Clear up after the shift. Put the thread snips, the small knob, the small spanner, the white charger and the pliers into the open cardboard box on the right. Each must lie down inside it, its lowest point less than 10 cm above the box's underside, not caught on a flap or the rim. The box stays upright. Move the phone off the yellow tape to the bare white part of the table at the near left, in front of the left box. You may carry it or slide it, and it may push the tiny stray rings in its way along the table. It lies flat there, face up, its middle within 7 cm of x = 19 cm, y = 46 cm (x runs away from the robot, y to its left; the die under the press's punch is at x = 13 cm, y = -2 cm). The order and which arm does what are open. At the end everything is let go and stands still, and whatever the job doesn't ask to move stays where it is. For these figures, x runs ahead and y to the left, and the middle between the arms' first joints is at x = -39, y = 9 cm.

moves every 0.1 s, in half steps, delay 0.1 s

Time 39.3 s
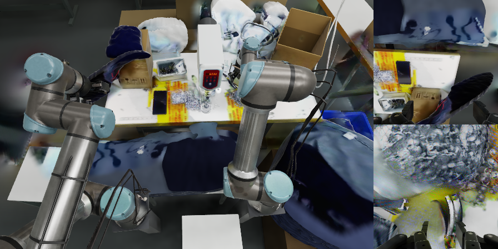C561 R570766479492599514413500451044 L411668384496589545400500492088

R477498489
R489498495
R494498497
hold
hold
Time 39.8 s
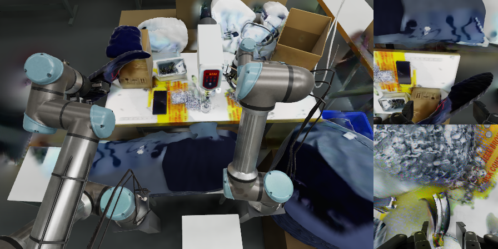C561 R566766477492599514413500451044 L411668384496589545400500492088

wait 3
R502514500
R502526500
R502536500
R500536500
R500528500
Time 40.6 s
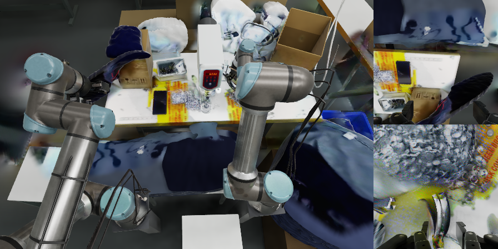C561 R566767477492599515413500451044 L411668384496589545400500492088

R500520500
R500514500
R500510498500500500460
R500506498500500500460
R500502498500500500460
